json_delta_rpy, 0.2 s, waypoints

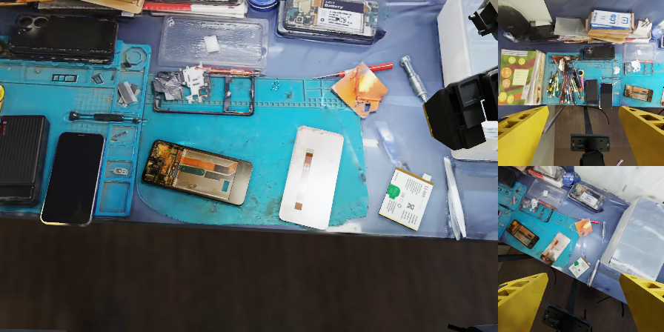R 271 -260 248, 43 19 -88, 42 -91 1, 94. L 273 356 310, 46 0 -89, 1 -100 1, 94. Camera 2 0 702, 37 -4 -93, 2 -100 5

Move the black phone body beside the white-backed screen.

{"right": {"position": {"x": -8.9, "y": 52.4, "z": -27.3}, "rotation": {"roll": 0.6, "pitch": -0.6, "yaw": 14.3}}}
